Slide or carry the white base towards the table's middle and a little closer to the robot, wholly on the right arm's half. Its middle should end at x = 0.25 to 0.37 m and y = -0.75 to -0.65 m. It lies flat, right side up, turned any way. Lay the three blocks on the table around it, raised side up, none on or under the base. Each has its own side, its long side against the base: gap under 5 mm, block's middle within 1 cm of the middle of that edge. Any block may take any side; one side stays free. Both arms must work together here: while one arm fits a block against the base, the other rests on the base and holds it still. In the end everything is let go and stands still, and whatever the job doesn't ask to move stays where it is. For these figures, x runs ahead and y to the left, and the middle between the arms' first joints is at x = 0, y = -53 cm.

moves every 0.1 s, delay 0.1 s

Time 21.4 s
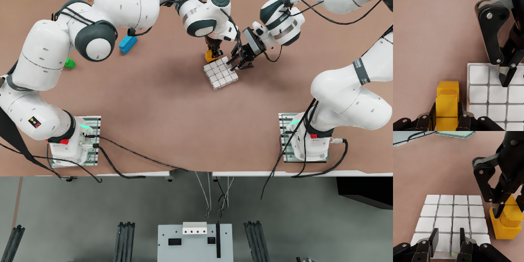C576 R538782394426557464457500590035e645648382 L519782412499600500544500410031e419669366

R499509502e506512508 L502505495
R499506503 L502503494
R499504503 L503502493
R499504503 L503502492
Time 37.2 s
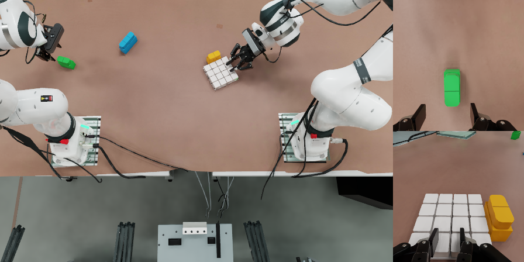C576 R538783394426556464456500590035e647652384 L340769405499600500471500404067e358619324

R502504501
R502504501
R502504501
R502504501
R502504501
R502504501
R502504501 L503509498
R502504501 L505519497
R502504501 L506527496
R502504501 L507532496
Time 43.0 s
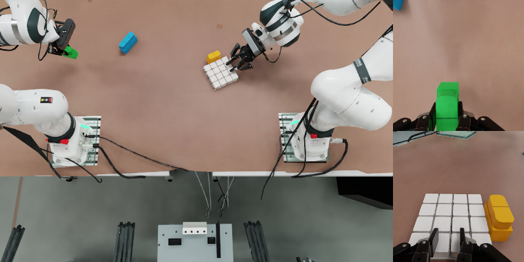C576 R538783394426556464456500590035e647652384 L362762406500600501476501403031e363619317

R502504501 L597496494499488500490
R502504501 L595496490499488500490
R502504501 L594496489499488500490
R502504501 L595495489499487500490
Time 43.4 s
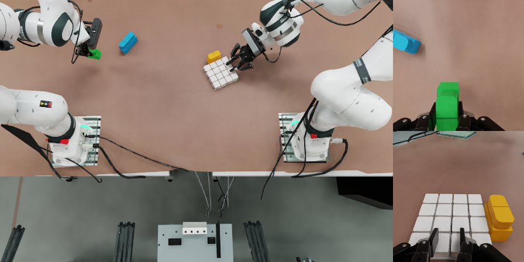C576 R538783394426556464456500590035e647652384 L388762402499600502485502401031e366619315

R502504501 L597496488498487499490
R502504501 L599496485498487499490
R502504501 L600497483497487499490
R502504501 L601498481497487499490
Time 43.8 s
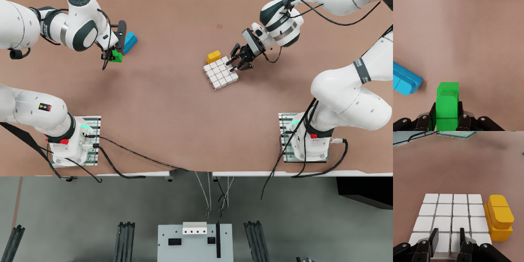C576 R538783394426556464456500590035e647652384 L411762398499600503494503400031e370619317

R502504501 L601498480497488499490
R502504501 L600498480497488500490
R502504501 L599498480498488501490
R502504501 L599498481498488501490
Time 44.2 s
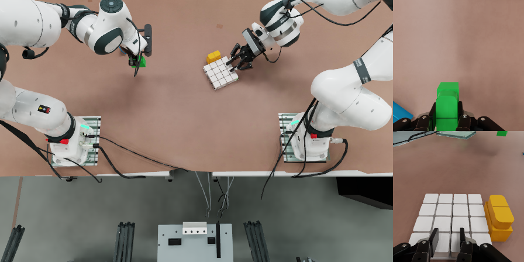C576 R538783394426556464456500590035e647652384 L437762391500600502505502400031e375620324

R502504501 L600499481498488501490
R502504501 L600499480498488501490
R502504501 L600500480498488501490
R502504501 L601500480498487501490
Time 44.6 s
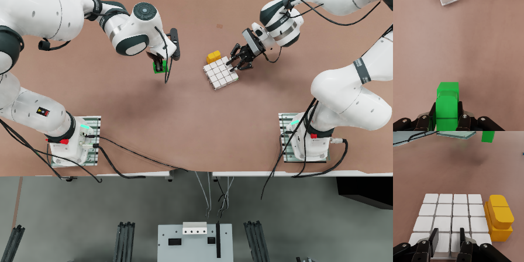C576 R538783394426556464456500590035e647652384 L464761385501600501515501401031e382624335

R502504501 L601501480499487501490
R502504501 L601501481499487502490
R502504501 L600502482500487502490
R502504501 L599502484500487503490
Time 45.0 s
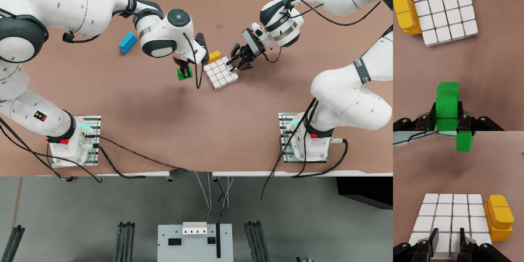C576 R538783394426556464456500590035e647652384 L494761376501600499526499403031e395633347

R502504501 L599503485501487503490
R502504501 L599505486502487503490
R502504501 L599506486502487502490
R502504501 L588517491503488502490
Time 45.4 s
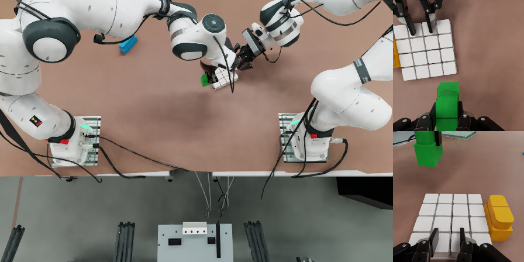C576 R538783394426556464456500590035e647652384 L520761369501600497535497406031e410646351

R502504501 L577528497503489502490
R502504501 L554539506503491502490
R502504501 L535545513503493502490
R502504501 L520540515503494502490
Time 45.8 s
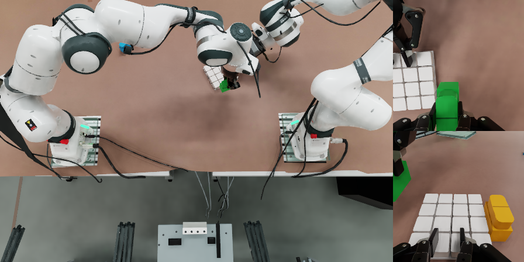C576 R538783394426556464456500590035e647652384 L536770367501600496540496408031e423660352

R502504501 L513530514504495502490
R502504501 L512519510505496501490
R502504501 L512512506505497500490
R502504501 L512506503505497500490
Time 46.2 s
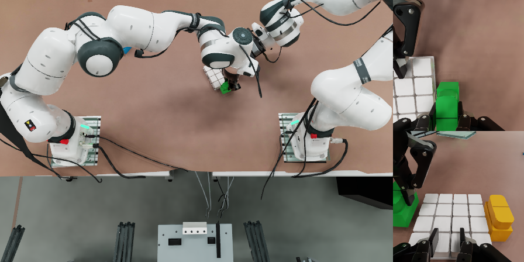C576 R538783394426556464456500590035e647652384 L537780370499600495542496409031e427668354

R502504501 L511502502505497500490
R502504501 L511500502506497500490
R502504501 L510500503506497500490
R502504501 L510500503506497501490
R502504501 L510500503505497501490
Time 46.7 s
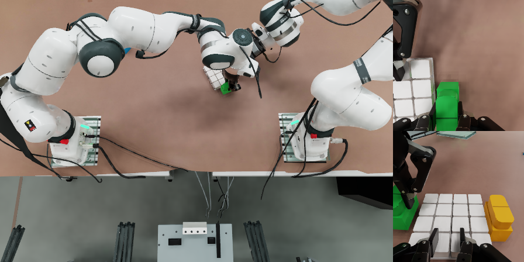C576 R538783394426556464456500590035e647652384 L537780370500600496542497409031e428669353

R502504501 L509500501504497501490
R502504501 L505500500503498501490
R502504501
R502504501 L498500502
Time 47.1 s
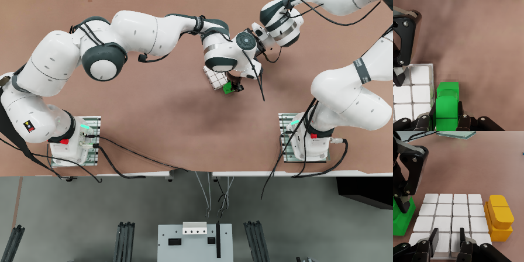C576 R538783394426556464456500590035e647652384 L540780370500600500544501410031e429671352

R502504501 L497500502
R502504501 L497499502
R502504501 L498499500
R502504501
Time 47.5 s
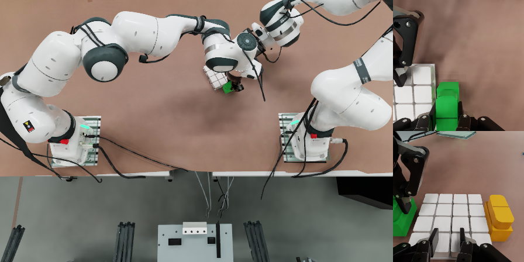C576 R538783394426556464456500590035e647652384 L540780371499600501544501410031e429671352

R502504501
R502504501
R502504501
R502504501
R502504501 L499504499
R502504501 L500509499
R502504501 L500509499
R502504501 L500512499
R502504501 L501512500
R502504501 L502510501
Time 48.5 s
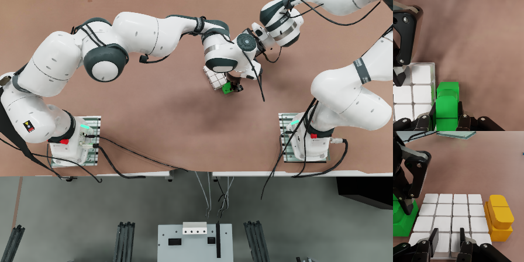C576 R538783394426556464456500590035e647652384 L539783370498600500544501410031e430672352

R502504501 L503507502
R502504501 L503504504
R502504501 L503502506
R502504501 L502502508
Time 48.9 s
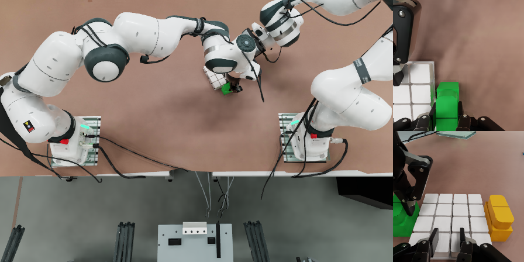C576 R538783394426556464456500590035e647652384 L538783371498600500544501410031e430672352

R502504501 L501502509
R502504501 L501502509
R502504501 L501502506
R502504501 L502502503500502498490
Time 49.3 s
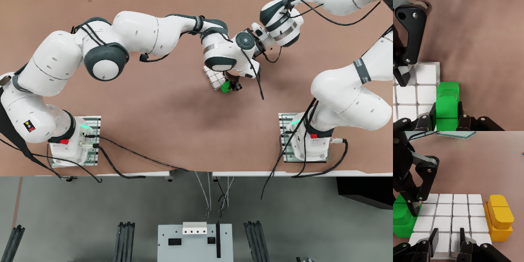C576 R538783395426556464456499590035e647652384 L538783373498600500545501411031e429672353

R502504500 L502502503500503498490
R502504500 L502502503500503498490
R502504500 L502502503500503498490
R502504500 L502502503500503498490
R502504500 L501502502
R502504500 L500503502
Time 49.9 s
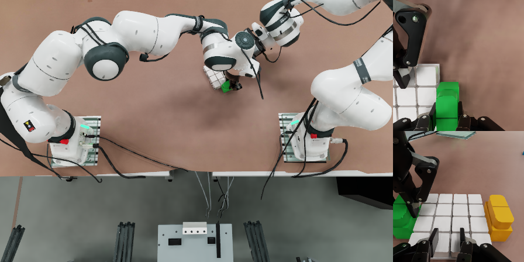C576 R538783395426556464456499590035e647652384 L539783373499600500544501410031e429672353

R502504500 L499502501
R502504500
R502504500 L499501500
R502504500 L499501500
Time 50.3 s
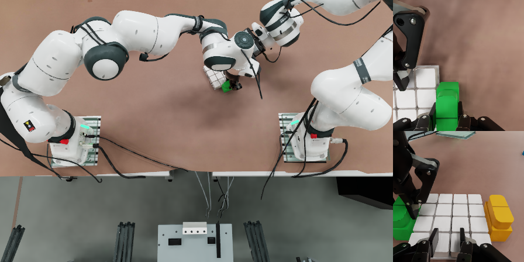C576 R538783395426556464456499590035e647652384 L539784373500600500543500410031e429672353

R502504500 L499501500
R502504500 L499501500
R502504500 L499501500
R502504500 L499501500
R502504500
R502504500
R502504500 L499501500500499500520
R502504500 L499501500500499500520
R502504500 L499501500500499500520
R502504500 L499501500500499500516
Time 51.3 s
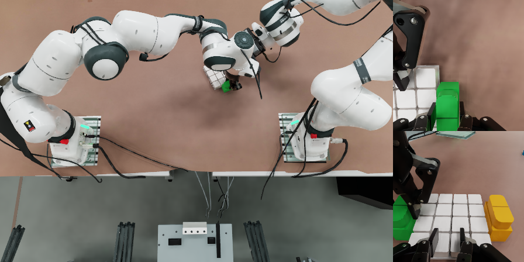C576 R538783395426556464456499590035e647652384 L538784374499600500543500410050e429672354

R502504500 L502498499
R502504500 L504496498
R502504500 L504495497
R502504500 L504495497
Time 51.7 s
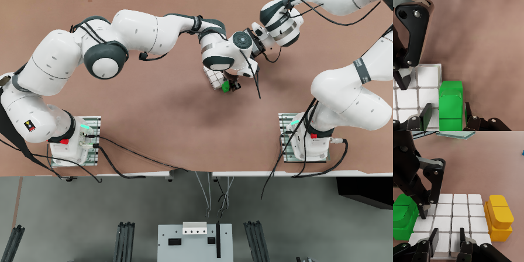C576 R538783395426556464456499590035e647652384 L537785374499600500543500410052e429672354

R502504500 L503495497
R502504500 L503496498
R502504500 L502497499
R502504500 L501498501
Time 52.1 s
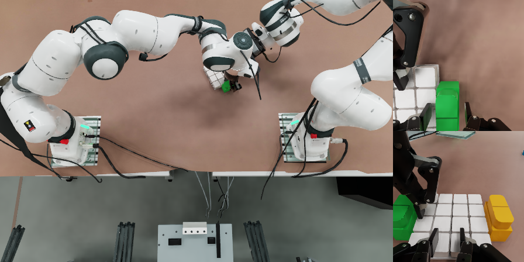C576 R538783395426556464456499590035e647652384 L538784373500600500543500410052e429672354

R502504500 L496487499
R502504500 L491475498
R502504500 L481457496
R502504500 L470443494
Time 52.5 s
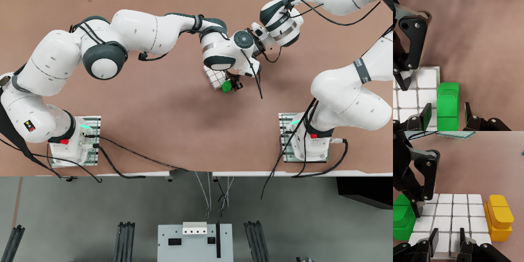C576 R538783395426556464456499590035e647652384 L539779374501600501543501410052e427668353

R502504500 L446448503498497502505
R502504500 L426459513498494503505
R502504500 L408478524498491503506
R502504500 L401492530497490502500
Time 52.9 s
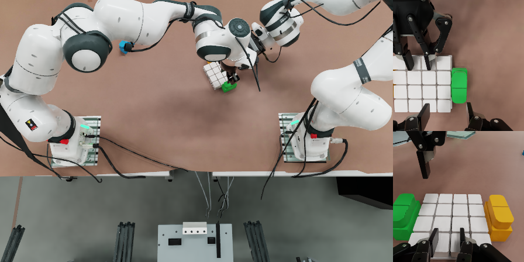C576 R538783395426556464456499590035e647652384 L527765378499600502547502412057e418655354

R502504500 L400500530497490500500
R502504500 L401502529497490499500
R502504500 L403501527498491499500
R502504500 L405499527498492499500
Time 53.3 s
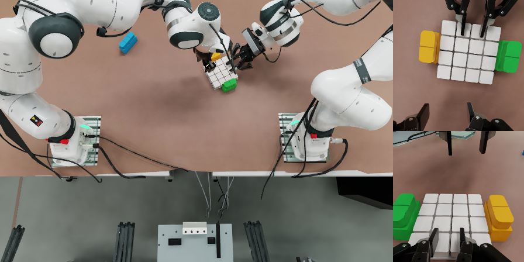C576 R538783395426556464456499590035e647652384 L504765389498600501556502417058e404643355

R502504500 L407497527498492499500
R502504500 L409495528499492499500
R502504500 L410495529499492499505
R502504500 L410496530500493498505
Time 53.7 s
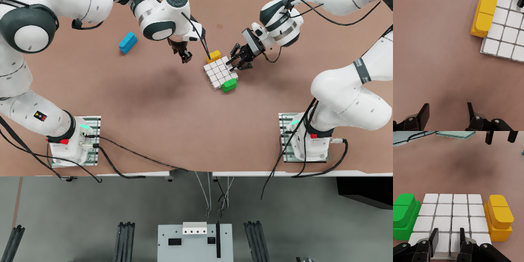C576 R538783395426556464456499590035e647652384 L475765401498600500565502424058e390633352

R502504500 L411496531500493498506
R502504500 L411496532500492498500
R502504500 L412496532500492498500
R502504500 L413496532500492498500
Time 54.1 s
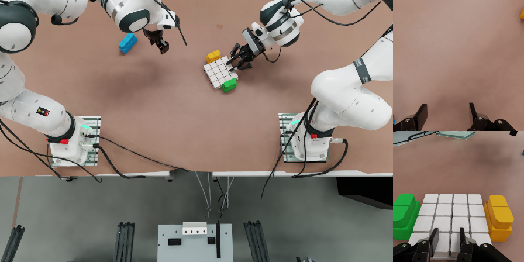C576 R538783395426556464456499590035e647652384 L450764412498600499572501431064e381628348

R502504500 L417497531500492498500
R502504500 L420498530501492498500
R502504500 L429502526501493498500
R502504500 L437505523501494498500
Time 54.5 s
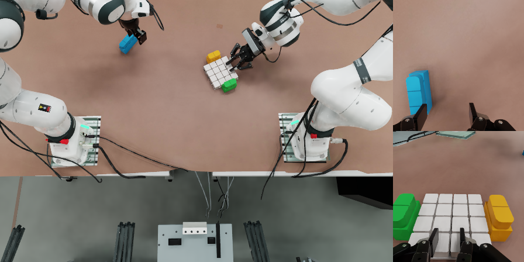C576 R538783395426556464456499590035e647652384 L426764423497600499579502438064e375625346

R502504500 L455510514500497498500
R502504500 L471514508
R502504500 L486512502
R502504500 L495509499
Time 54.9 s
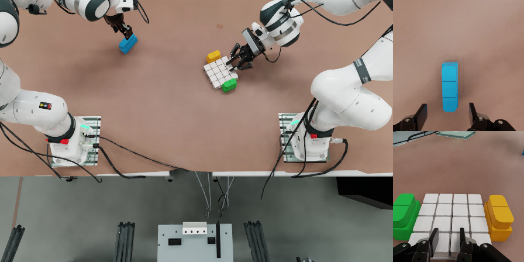C576 R538783395426556464456499590035e647652384 L414766427497600500581502442064e372625346

R502504500 L498507498
R502504500 L499506499
R502504500 L499505499
R502504500 L498505499
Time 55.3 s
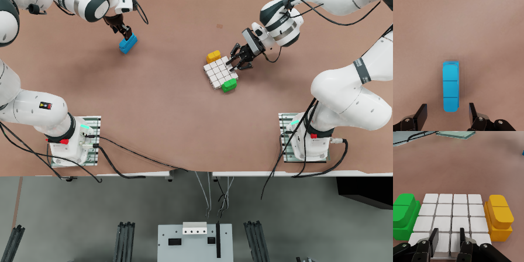C576 R538783395426556464456499590035e647652384 L414767427498600500581502441064e372625347

R502504500 L498505499
R502504500 L498504499
R502504500 L498502500
R502504500
